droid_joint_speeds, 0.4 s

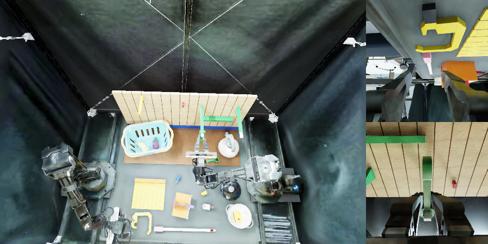R joints 3 19 24 -94 100 -47, 187 -95 252, 98 0 18, -1 100 1, 11. L joints -70 -7 51 -111 -47 64, -230 230 91, -7 -74 -66, 100 -9 0, 44. Camera -216 12 1228, 44 -1 -90, 2 -100 2

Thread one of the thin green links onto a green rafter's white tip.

[0.00, 0.00, 0.00, 0.00, 0.00, 0.00, 1.00, 0.00, 0.00, 0.00, 0.00, 0.00, 0.00, 0.31]
